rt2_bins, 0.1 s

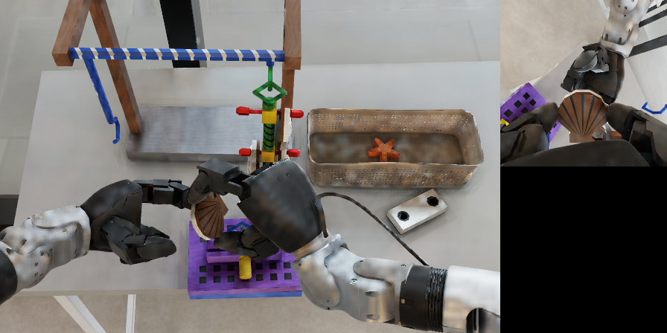R 288 77 154, 0 83 -56, 48 49 72, 46, tips -23 70 126, -21 125 118, -53 60 57. L 293 107 130, -25 -96 13, 87 -29 -40, 71, tips 7 41 129, 8 123 134, 42 40 58. Camera -3 -1 702, 55 5 -83, 6 -100 -2

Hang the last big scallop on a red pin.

0 128 128 128 128 128 128 255 128 128 128 128 128 128 128 128 128 128 128 128 128 128 128 46 128 128 128 128 128 128 128 128 128
